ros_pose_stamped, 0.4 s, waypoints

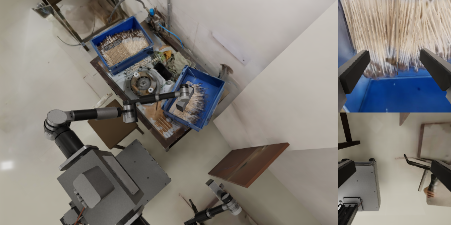R 398 -429 127, 1 0 -100, -1 -100 0, 82. L 639 99 143, 3 -14 -99, 95 31 -1, 54. Camera 307 -102 1459, 15 18 -97, 75 -66 0
right_pose: {position: {x: 0.3981, y: -0.4287, z: 0.1270}, orientation: {x: 1.000, y: -0.004, z: 0.003, w: 0.001}}
right_gripper: {position: 0.0820}
left_pose: {position: {x: 0.6386, y: 0.0986, z: 0.1429}, orientation: {x: 0.584, y: 0.809, z: -0.047, w: 0.054}}
left_gripper: {position: 0.0545}

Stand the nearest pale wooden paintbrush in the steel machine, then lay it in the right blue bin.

left_pose: {position: {x: 0.6295, y: 0.1198, z: 0.1863}, orientation: {x: 0.584, y: 0.808, z: -0.047, w: 0.059}}
left_gripper: {position: 0.0599}
